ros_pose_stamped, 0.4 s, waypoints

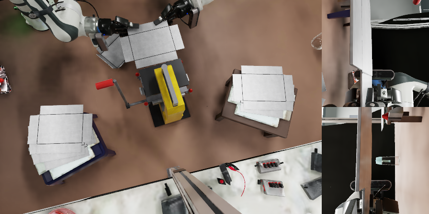R 306 -25 209, 25 97 0, 1 0 -100, 24. L 303 71 210, 35 -94 1, -3 0 100, 3. Camera 872 -43 1078, -20 5 -98, 23 97 0
right_pose: {position: {x: 0.3056, y: -0.0251, z: 0.2094}, orientation: {x: -0.703, y: 0.087, z: -0.094, w: 0.700}}
right_gripper: {position: 0.0239}
left_pose: {position: {x: 0.3028, y: 0.0707, z: 0.2100}, orientation: {x: 0.694, y: 0.114, z: 0.138, w: 0.697}}
left_gripper: {position: 0.0031}

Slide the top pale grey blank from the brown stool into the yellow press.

right_pose: {position: {x: 0.3069, y: -0.0258, z: 0.2086}, orientation: {x: -0.703, y: 0.088, z: -0.095, w: 0.699}}
right_gripper: {position: 0.0005}
left_pose: {position: {x: 0.3032, y: 0.0718, z: 0.2092}, orientation: {x: 0.694, y: 0.115, z: 0.138, w: 0.697}}
left_gripper: {position: 0.0000}
